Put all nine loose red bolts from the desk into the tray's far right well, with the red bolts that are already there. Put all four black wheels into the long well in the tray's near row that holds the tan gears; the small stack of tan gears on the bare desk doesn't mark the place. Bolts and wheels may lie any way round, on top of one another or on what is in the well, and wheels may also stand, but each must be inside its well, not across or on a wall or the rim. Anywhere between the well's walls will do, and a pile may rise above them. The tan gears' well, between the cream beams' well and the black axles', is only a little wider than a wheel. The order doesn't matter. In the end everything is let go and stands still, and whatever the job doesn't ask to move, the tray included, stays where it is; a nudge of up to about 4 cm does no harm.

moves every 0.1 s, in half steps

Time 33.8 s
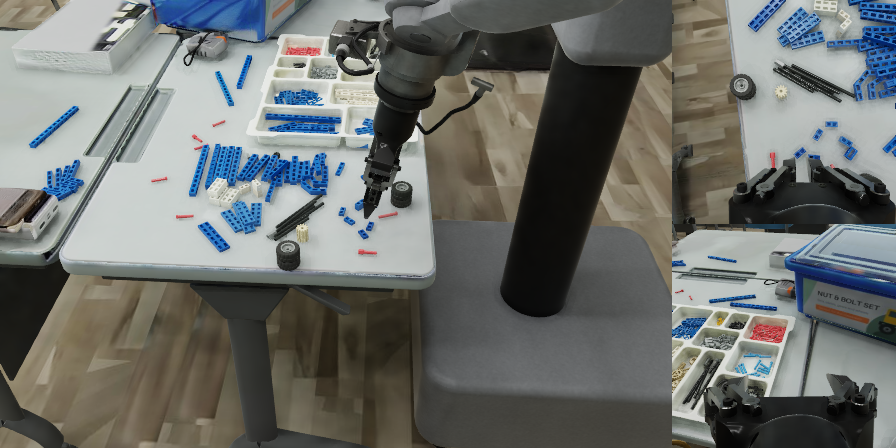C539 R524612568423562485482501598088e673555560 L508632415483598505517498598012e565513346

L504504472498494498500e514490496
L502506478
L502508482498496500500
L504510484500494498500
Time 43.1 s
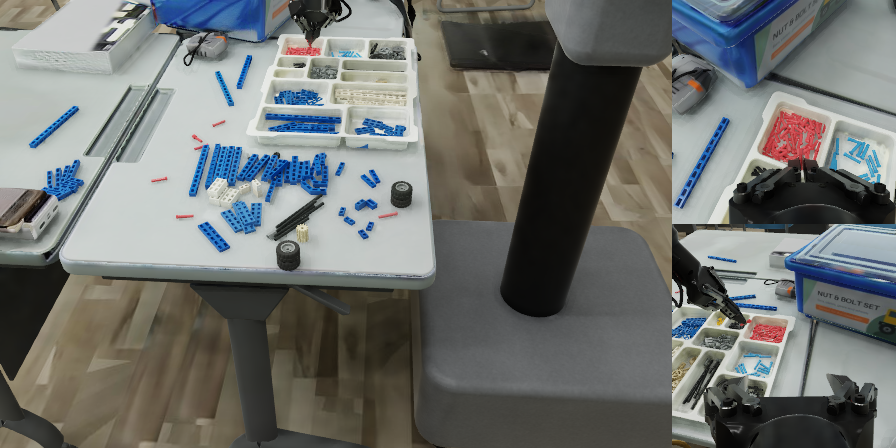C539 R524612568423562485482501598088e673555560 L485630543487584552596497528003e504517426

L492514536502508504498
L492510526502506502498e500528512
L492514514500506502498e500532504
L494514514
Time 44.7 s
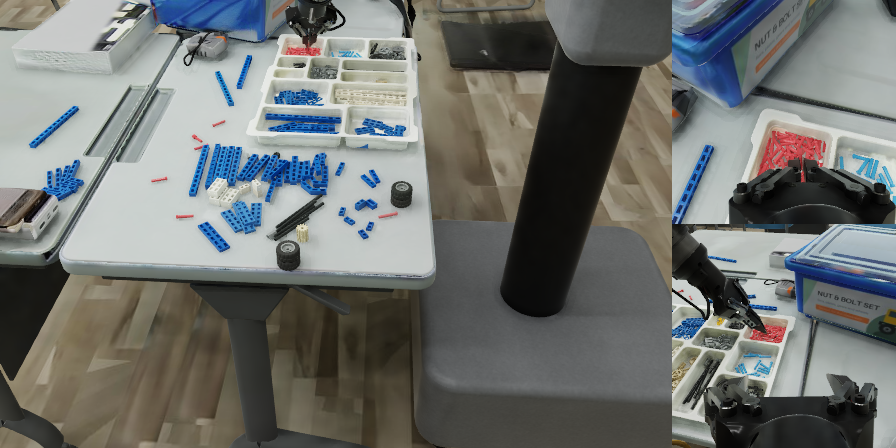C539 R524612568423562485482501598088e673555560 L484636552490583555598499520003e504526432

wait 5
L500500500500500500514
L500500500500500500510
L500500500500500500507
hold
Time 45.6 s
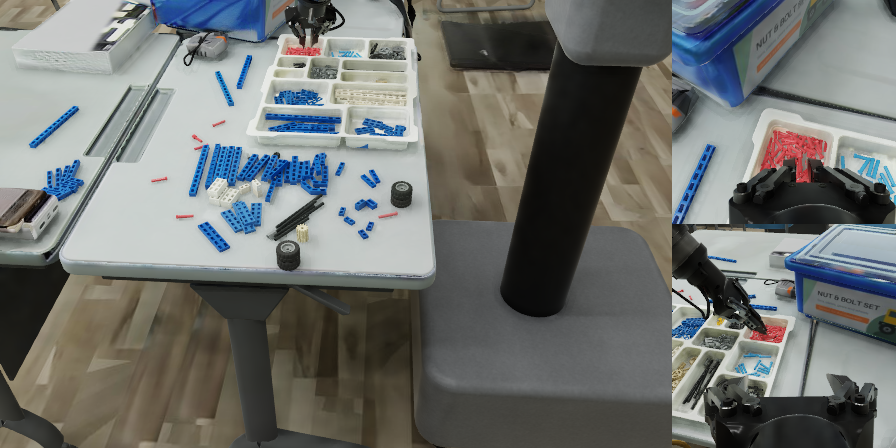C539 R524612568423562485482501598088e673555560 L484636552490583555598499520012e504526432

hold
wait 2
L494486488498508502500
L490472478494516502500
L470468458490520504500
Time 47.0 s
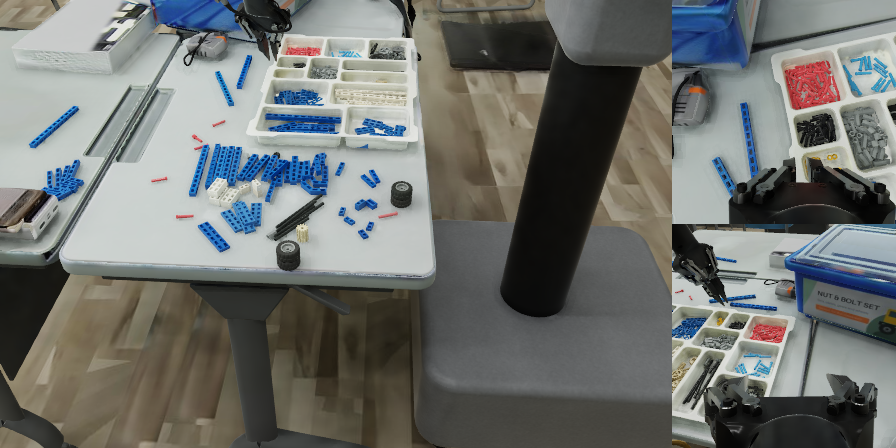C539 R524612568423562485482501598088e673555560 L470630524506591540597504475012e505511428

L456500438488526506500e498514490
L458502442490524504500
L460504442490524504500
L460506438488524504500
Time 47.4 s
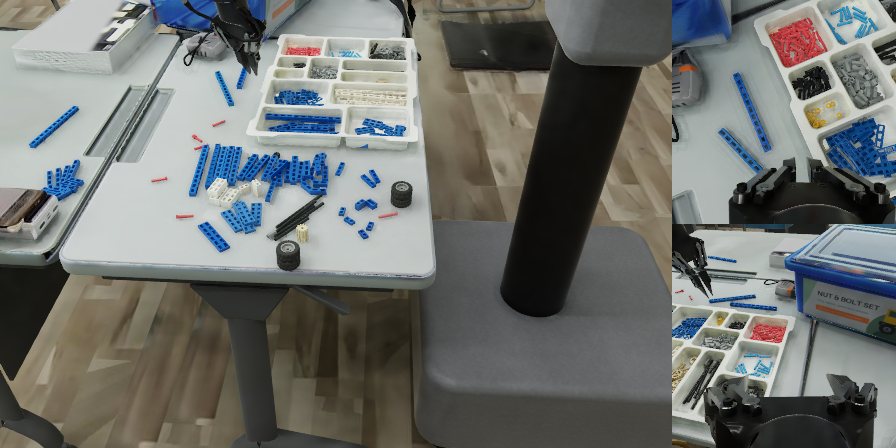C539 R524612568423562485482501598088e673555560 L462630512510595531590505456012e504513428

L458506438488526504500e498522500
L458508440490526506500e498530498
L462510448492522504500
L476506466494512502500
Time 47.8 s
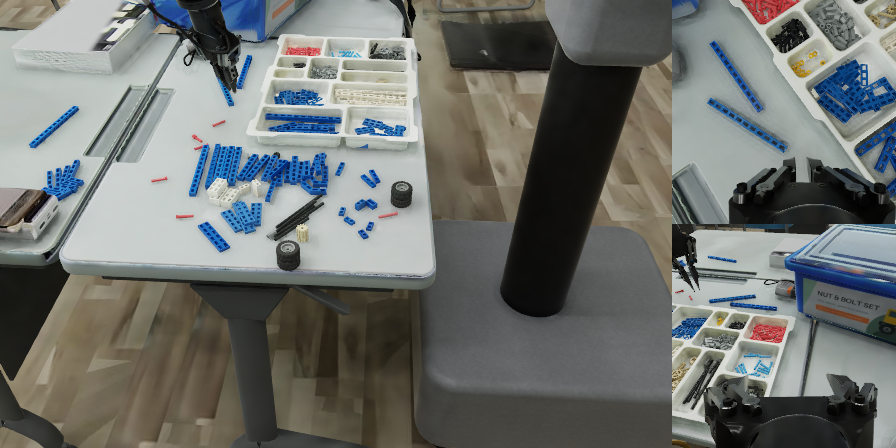C539 R524612568423562485482501598088e673555560 L454632498512597521579503439012e504517428

L480506472494512502500
L482510468494516502500
L478510466494514504500e500526498
L484508474496510502500e500526494
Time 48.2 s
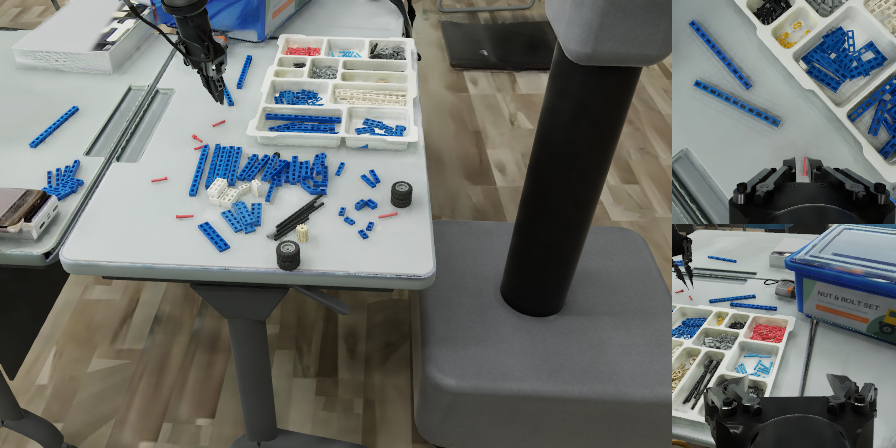C539 R524612568423562485482501598088e673555560 L449633491512598514573501431012e504519429

L492506490500508500500
L490506488498508500500
L494506490496506500500
L494508490496504502500
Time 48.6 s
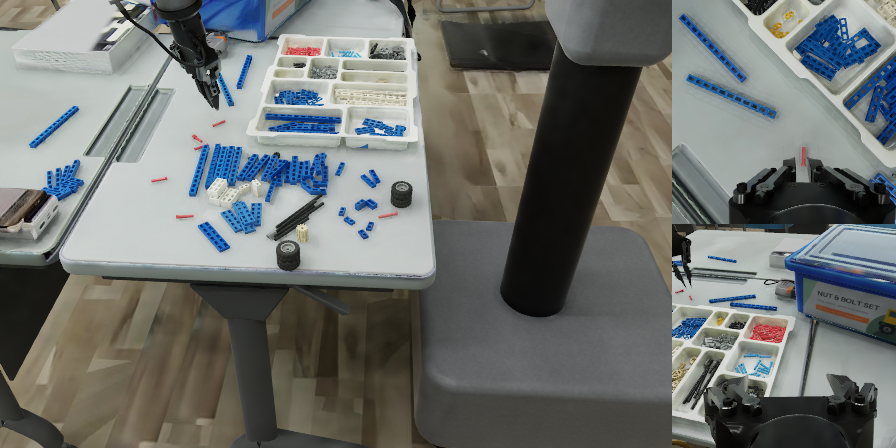C539 R524612568423562485482501598088e673555560 L447635488512598512569500428012e504522430

L496508492498506502500
L496508492498506500500e500516498
L494506492498506500500e500518500
L496504500
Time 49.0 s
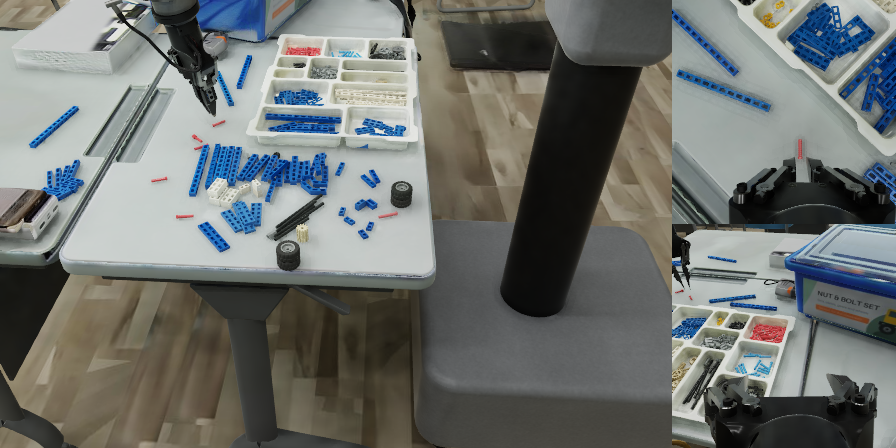C539 R524612568423562485482501598088e673555560 L446636486512599510567500425012e504525430

hold
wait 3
L504504504
L508508504
L510510506
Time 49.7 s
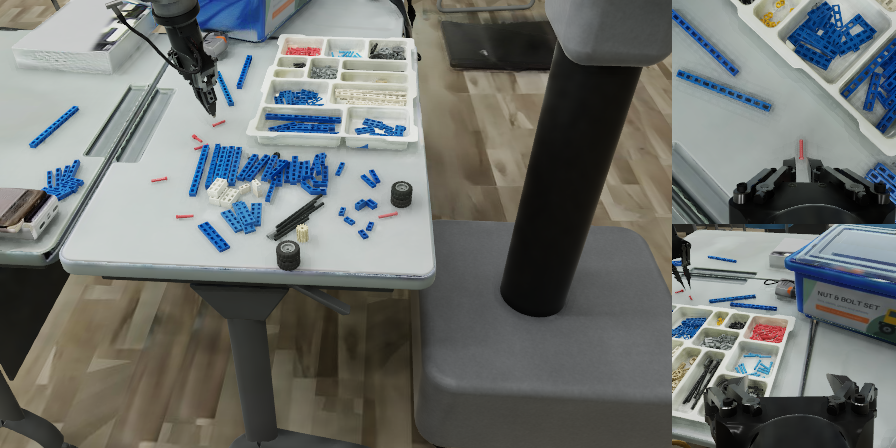C539 R524612568423562485482501598088e673555560 L447637487512599511566500425012e504525430

L510510504
L506508502
L506510502
L508512502498500500500
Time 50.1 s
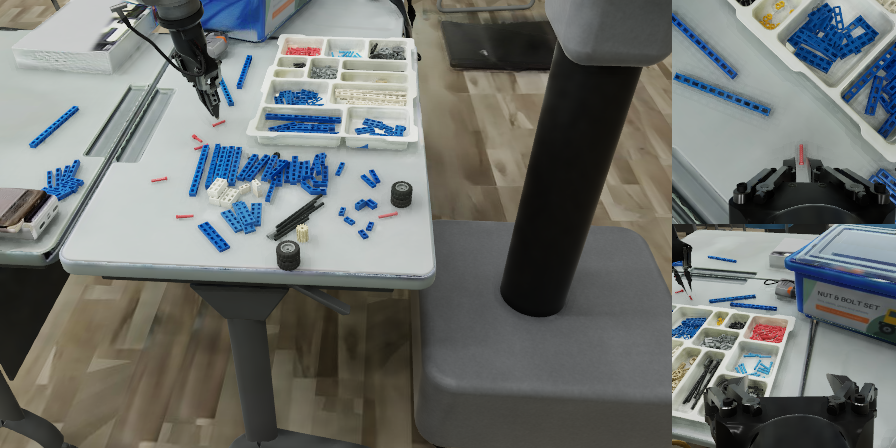C539 R524612568423562485482501598088e673555560 L448638487512599511566500425012e504526430

L510514502
L506508504
L504508500
L502510500e500514494
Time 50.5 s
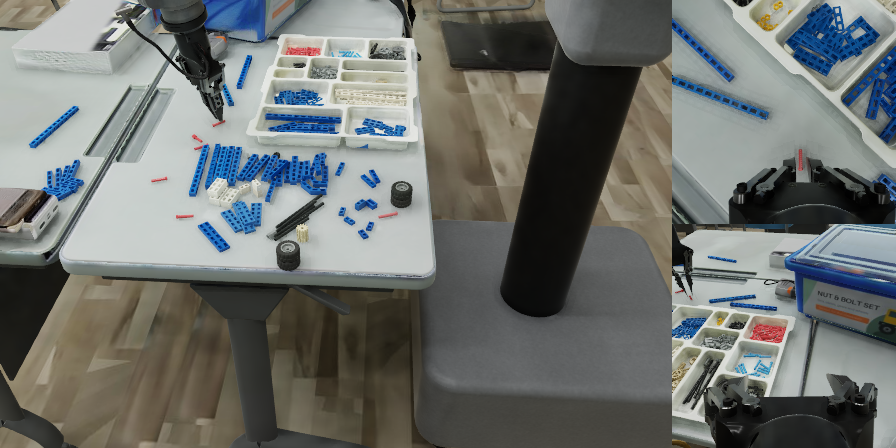C539 R524612568423562485482501598088e673555560 L449640488512599510566499425012e504526431

L502512500e500516494
L502510502
L498506498
L498506498
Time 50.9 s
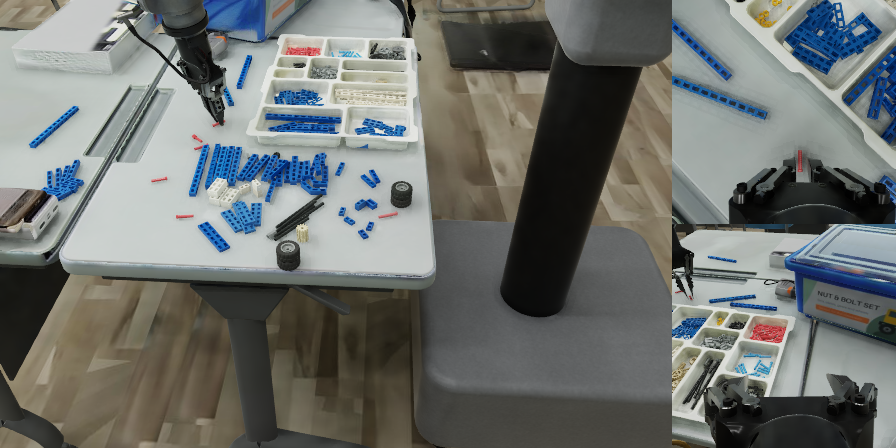C539 R524612568423562485482501598088e673555560 L449642488512599510566499425012e504529430

L500508500
L502510500
L500500500
hold
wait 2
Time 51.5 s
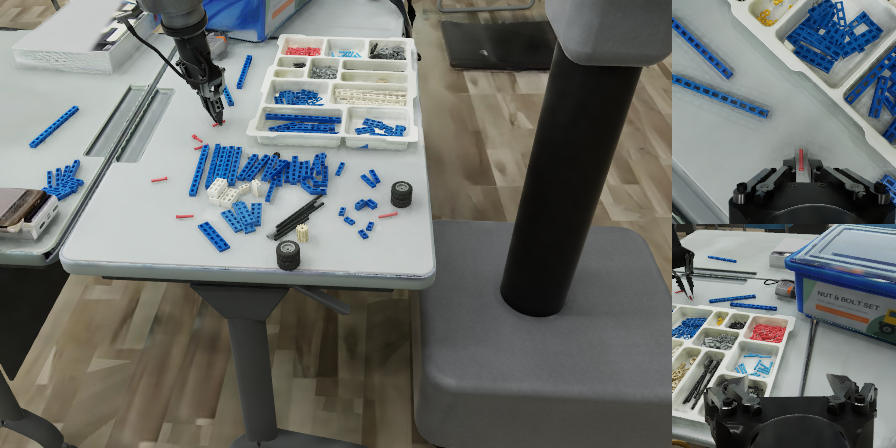C539 R524612568423562485482501598088e673555560 L448642488512599510566499425012e504529431

L500504500500500500488
L500504500500500500488
L500504500500500500495
hold
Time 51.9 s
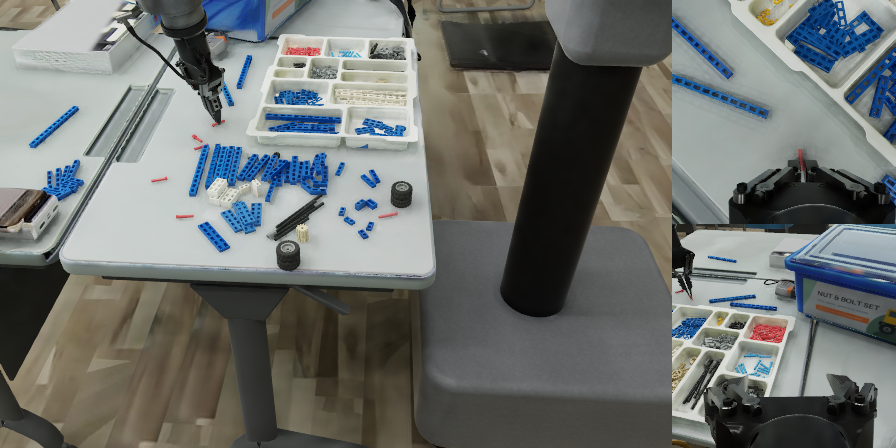C539 R524612568423562485482501598088e673555560 L448642488512599510566499425003e504529431

L502492500
L502480500
L500460502
L498444504
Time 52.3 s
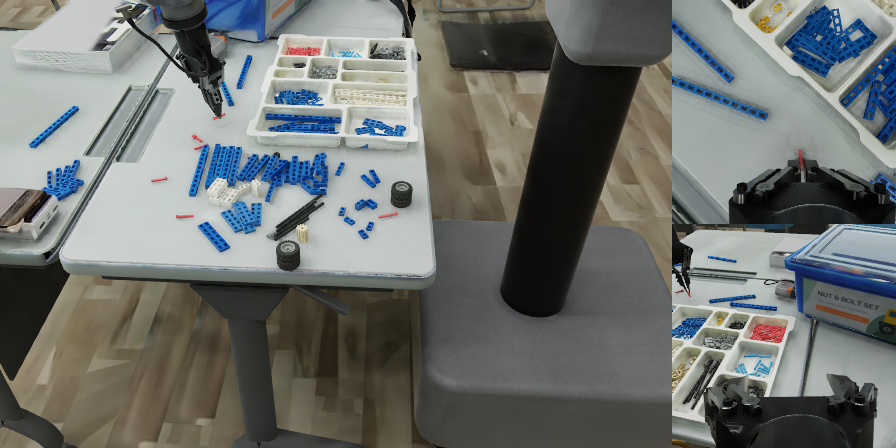C539 R524612568423562485482501598088e673555560 L449639488513599510566499425003e504527430

L502446512
L508456518
L508476514
L502490506
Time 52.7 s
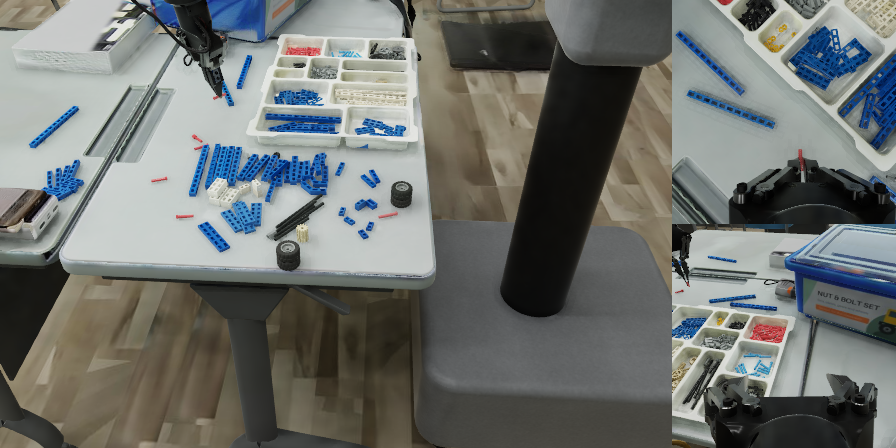C539 R524612568423562485482501598088e673555560 L450630490512599510566499425003e504521428

hold
hold
L506490514504492500498
L514482528508482498498
L524482546510478496498
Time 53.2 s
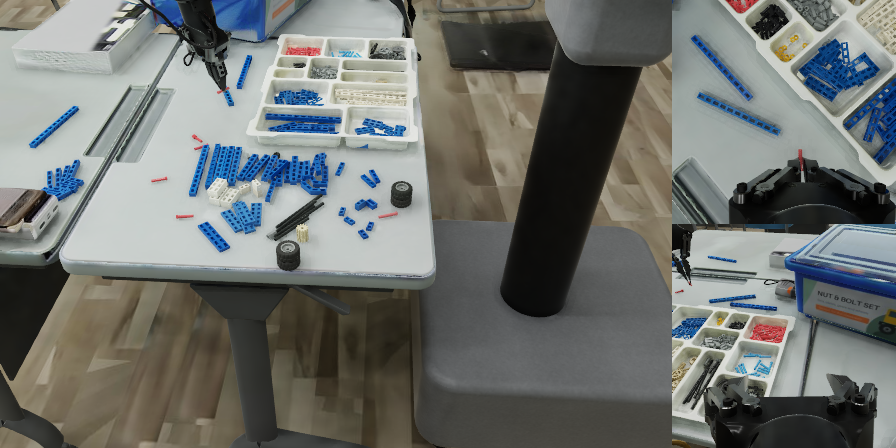C539 R524612568423562485482501598088e673555560 L452629494512598514573501432003e504520426

L528486558512474496498
L534490564514472496498
L534492560514472496498
L534494560512474496498
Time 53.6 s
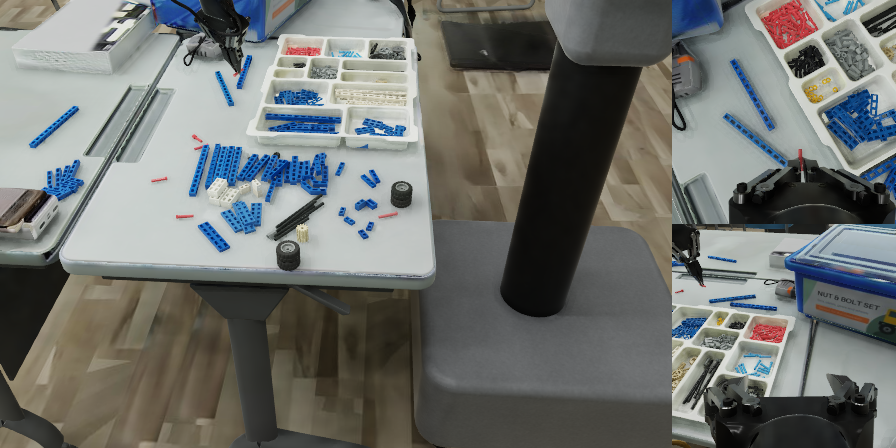C539 R524612568423562485482501598088e673555560 L457627507510596526586505449003e504521423

L538498564512474494498
L538500564514472494498e502532480
L536502562514472496498e502534478
L538504562514472496498
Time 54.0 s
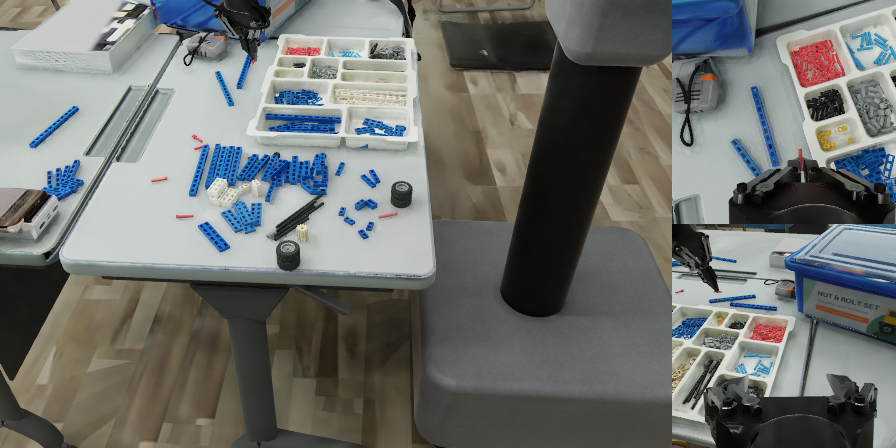C539 R524612568423562485482501598088e673555560 L463627520506593536595506470003e505526420

L542504564512474494498
L540506562512474494498
L538506564514472494498
L540510562514472494498e502518504
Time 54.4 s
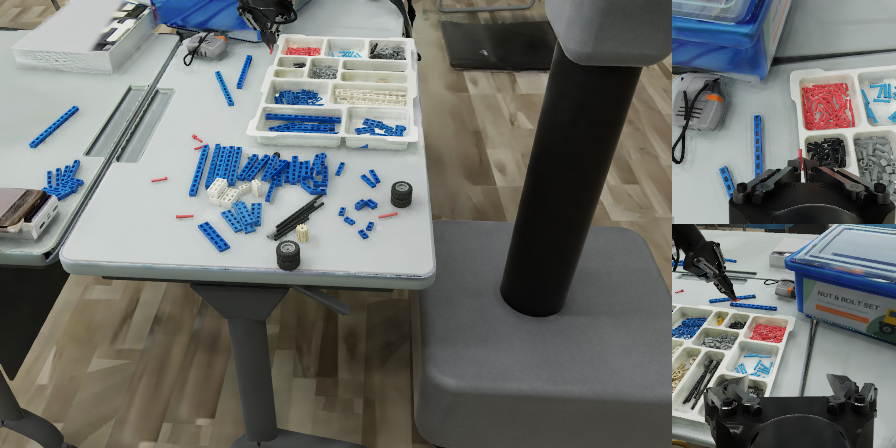C539 R524612568423562485482501598088e673555560 L469628531501590544599505488003e505533419

L538512558514474494498e500510510
L524510530504488500498
L522514526504488498498
L518514532508484498498
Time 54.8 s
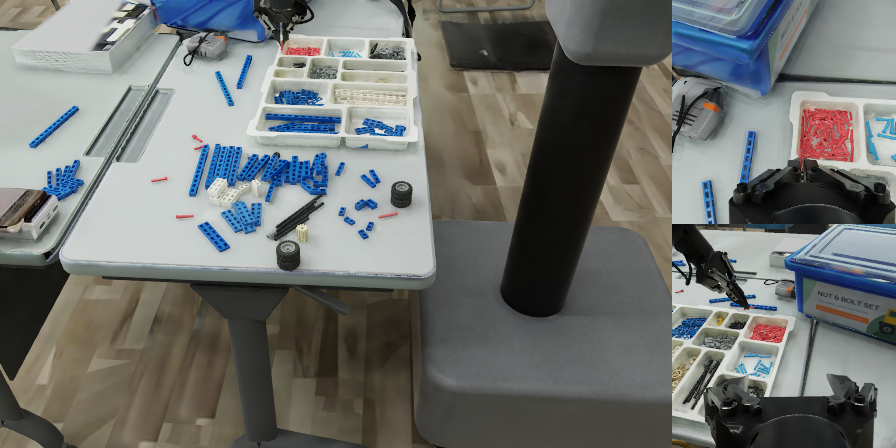C539 R524612568423562485482501598088e673555560 L473630541494586550600503506003e506536420

L526516534508486496498e498502514
L522510526504490496498e494480520
L508510512500494500498
L504512508504492500498
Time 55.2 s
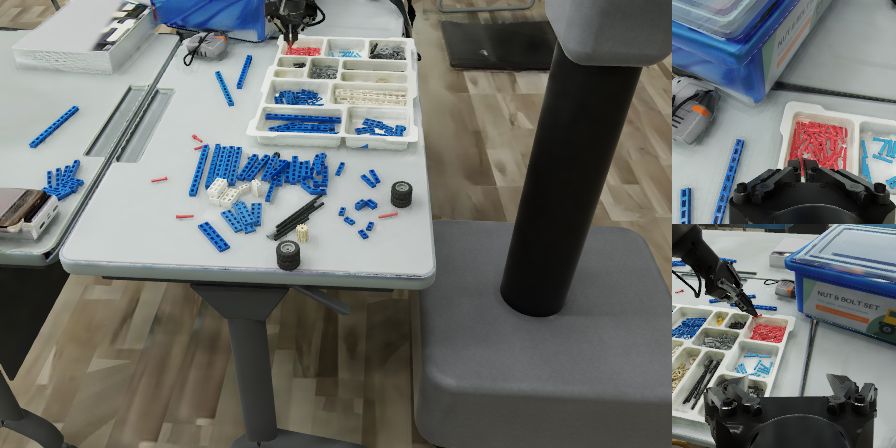C539 R524612568423562485482501598088e673555560 L476632546492585553599501514003e506536423

L508516508504492500498e498488508
L510514508502494498498e494474516
L504510502500498500498
L502508504502496500498
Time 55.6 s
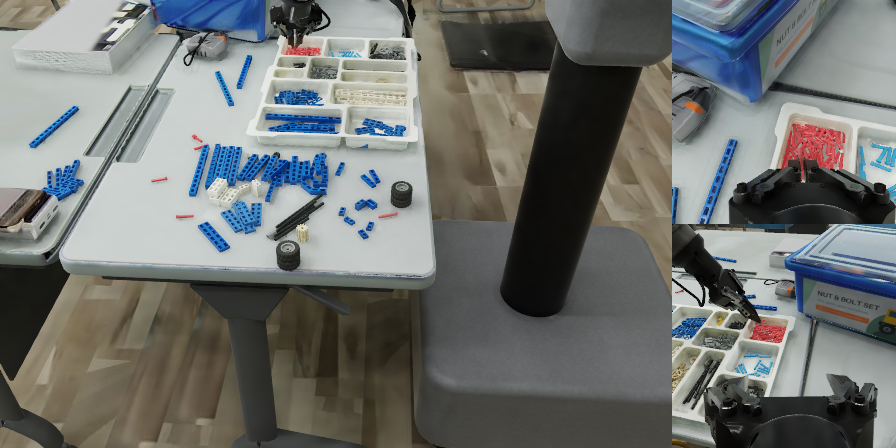C539 R524612568423562485482501598088e673555560 L477635547491583554598500518003e505535425

L500512504502494500498e496482514
L504510504e494470518
L500504498
L498500496
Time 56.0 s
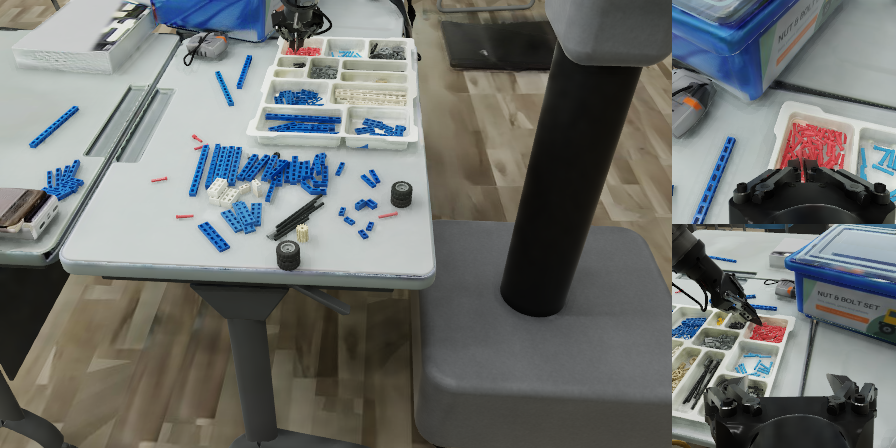C539 R524612568423562485482501598088e673555560 L478636548490583555598499520003e505532426

hold
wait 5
L498500500500498500514
L498500500500498500510
L502500500500500500507
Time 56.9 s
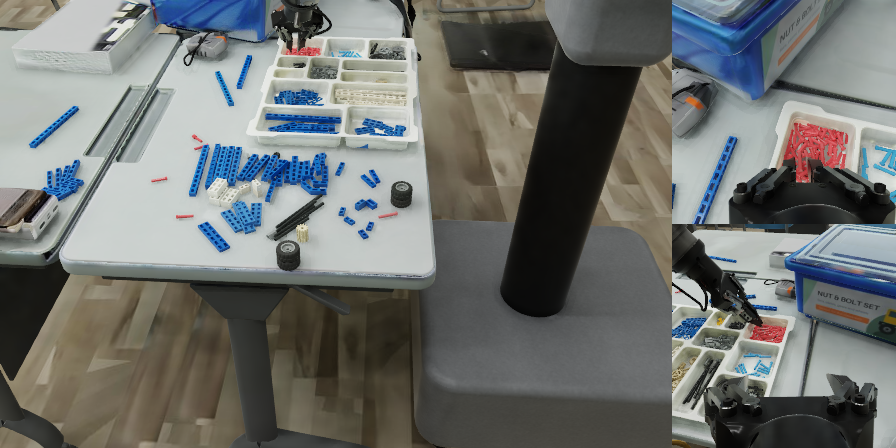C539 R524612568423562485482501598088e673555560 L477636548489583555598499521012e505532426

hold
hold
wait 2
L494486490498496498500
L490470478496492498500
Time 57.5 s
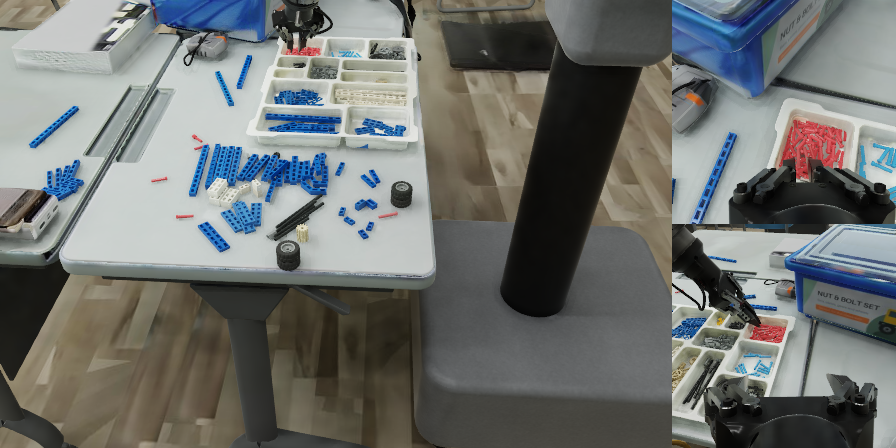C539 R524612568423562485482501598088e673555560 L477635546489584553597499522012e505530425

L478464462496490500500
L474470448496490498500e498442474
L470480438496488496500e500440476
L464484432492488500500
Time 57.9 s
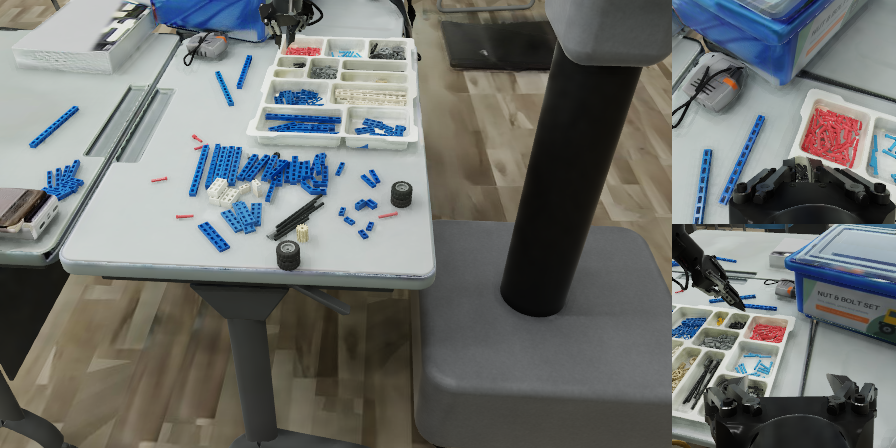C539 R524612568423562485482501598088e673555560 L472629536486586550595498531012e505522420

L468492430492486498500
L472492434494488498500
L470496434494488498500e506462474
L470496434494488498500e506456482
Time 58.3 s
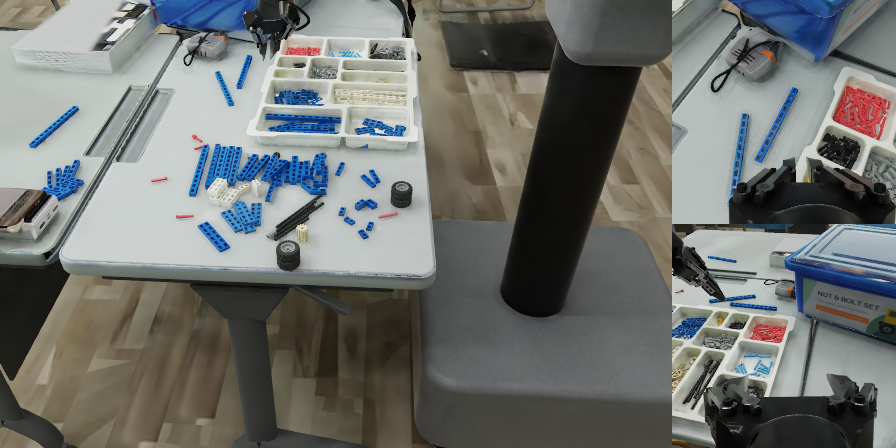C539 R524612568423562485482501598088e673555560 L466628522483588545592497540012e506517413

L466496432494488498500
L466500430494486498500
L468502430494486498500
L470502434494488496500e506464488
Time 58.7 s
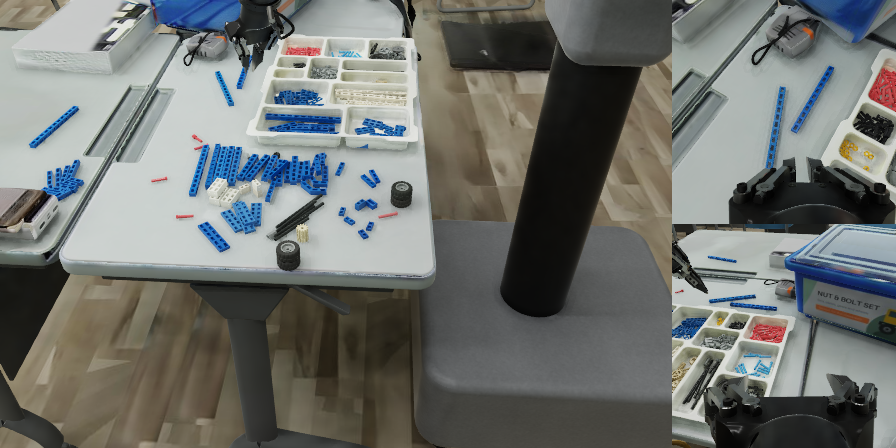C539 R524612568423562485482501598088e673555560 L460628509481590540588497548012e507512408

L470502434494488496500e506458496
L462502430492486500500
L464504430494486498500
L466506430494486498500
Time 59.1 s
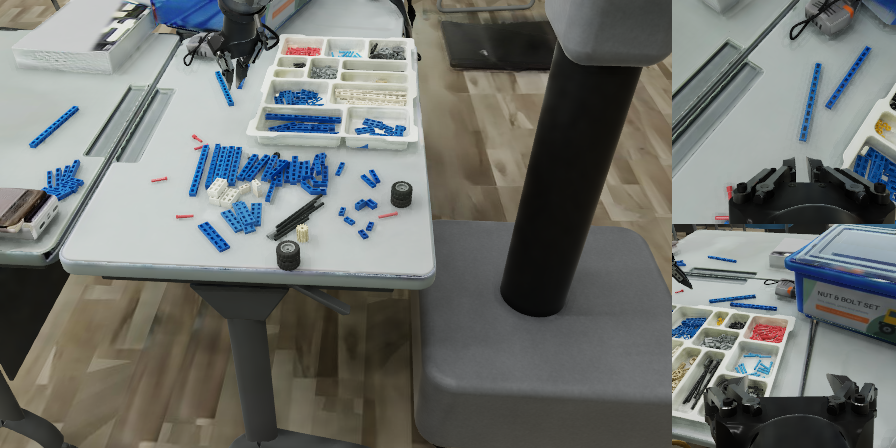C539 R524612568423562485482501598088e673555560 L454629495480592534583498556012e508507405

L464508430494486498500e506472500
L468510434494488498500e504468510
L474504456494492500500
L480506464496492500500
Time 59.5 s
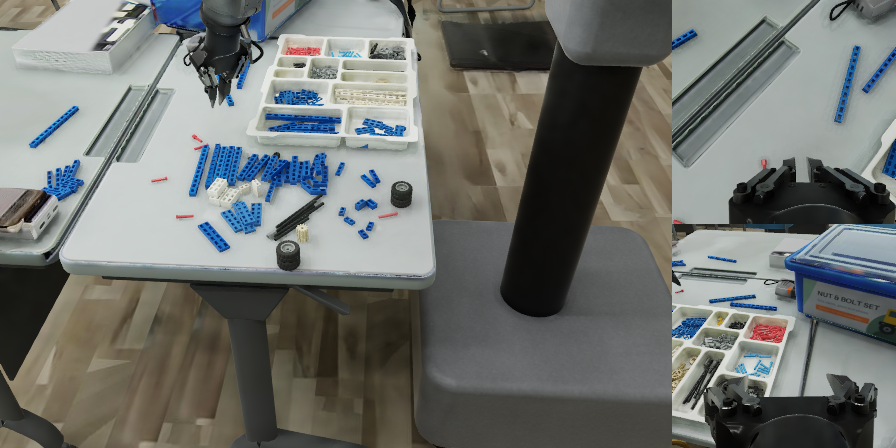C539 R524612568423562485482501598088e673555560 L449631485479593530579498562012e509504405

L480508464496494500500
L480510460496492498500e500484512
L486508470498494498500e498482518
L486508478496496500500
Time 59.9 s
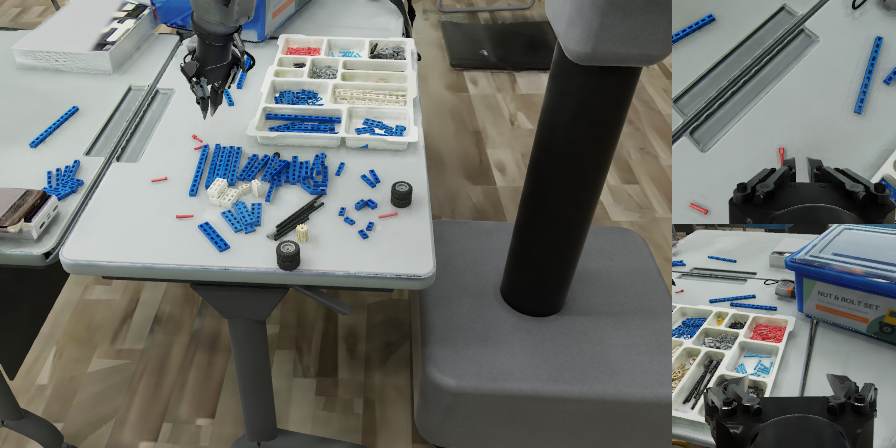C539 R524612568423562485482501598088e673555560 L446632478479594527575499566012e509502407

L486508482
L492510486498496500500
L494512486e498494514
L496512488e498492518
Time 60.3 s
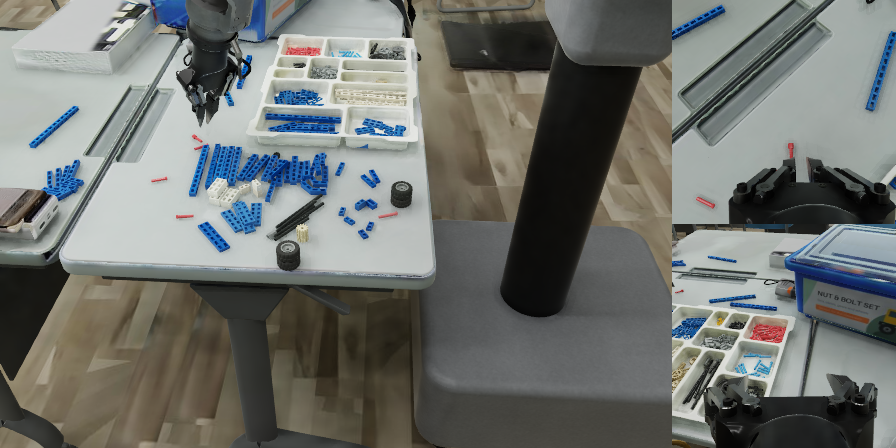C539 R524612568423562485482501598088e673555560 L445634476478594526574499567012e509502408

L492506488498498500500
L490504488
L492506492498498500500
L496506494
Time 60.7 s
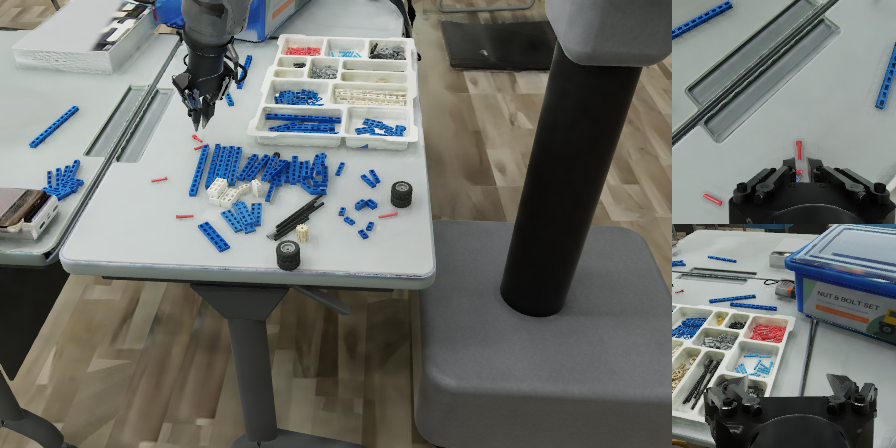C539 R524612568423562485482501598088e673555560 L443635474478594525573499568012e509501409

hold
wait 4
L500504502
L498508506500498500500
L496510508
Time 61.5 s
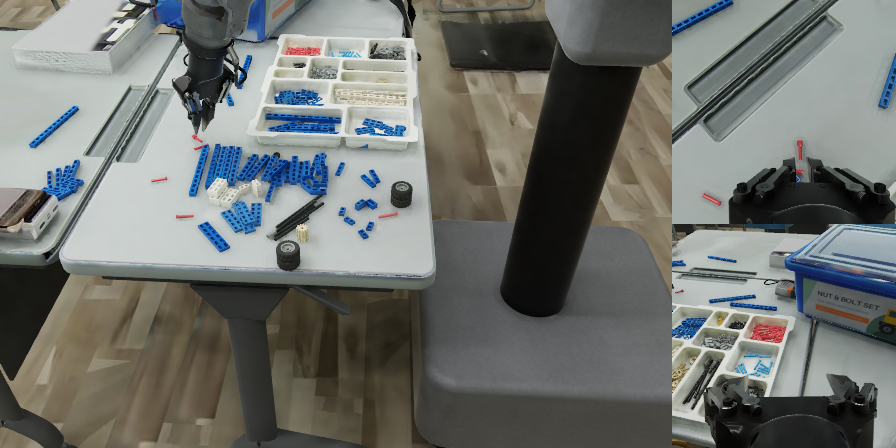C539 R524612568423562485482501598088e673555560 L443637474478595524572500569012e508502410

L494508508
L494504506
L496504506500498500500
L496508508
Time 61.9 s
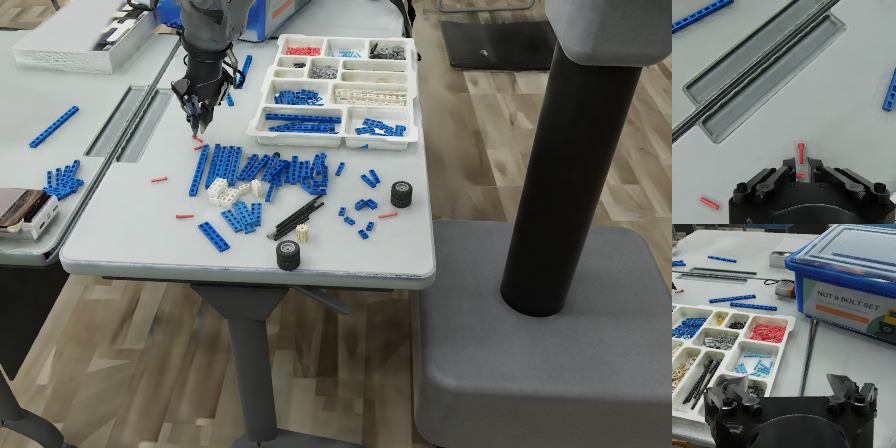C539 R524612568423562485482501598088e673555560 L442638475478595523572500570012e508504411

L496510510502498500500
L496506508
L496506506e498500512
L496508506e496502514
